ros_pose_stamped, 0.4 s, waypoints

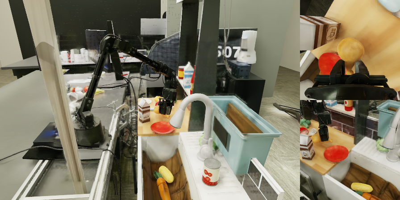R 286 145 185, -17 -28 -94, 70 64 -32, 19. Camera 189 -618 543, 4 93 -37, 100 -5 -2
pose: {position: {x: 0.2861, y: 0.1454, z: 0.1849}, orientation: {x: -0.389, y: -0.906, z: 0.165, w: 0.025}}
gripper: {position: 0.0192}

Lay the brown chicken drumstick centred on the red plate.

pose: {position: {x: 0.2965, y: 0.1160, z: 0.1926}, orientation: {x: -0.260, y: -0.951, z: 0.166, w: -0.003}}
gripper: {position: 0.0133}
